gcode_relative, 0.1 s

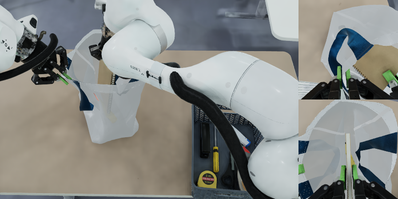R 589 101 255, 25 27 -93, 35 -92 -17, 10. L 535 230 228, 9 -43 -90, 66 -65 38, 7. Camera -97 -26 1045, 56 0 -83, 0 -100 0

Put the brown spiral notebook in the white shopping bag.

T1 G91 G1 X-0.3 Y1.3 Z-2.8 A-0.3 B0.1 C0.0 S0.1
T2 G91 G1 X0.0 Y0.0 Z0.0 A0.0 B0.0 C0.0 S0.0
